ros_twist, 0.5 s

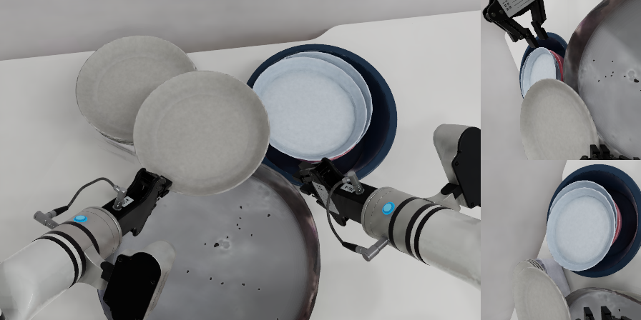R 374 -60 216, 53 42 -73, -63 -38 -68, 14. L 401 123 194, 52 -46 -72, -56 45 -70, 4. Camera 167 54 939, 32 -5 -95, -14 -99 0

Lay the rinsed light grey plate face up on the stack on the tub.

right_twist: {linear: {x: 0.050, y: -0.112, z: -0.080}, angular: {x: 0.20, y: 0.29, z: -0.16}}
right_gripper: {position: 0.015}
left_twist: {linear: {x: 0.111, y: 0.078, z: -0.018}, angular: {x: 0.05, y: 0.04, z: 0.01}}
left_gripper: {position: 0.000}
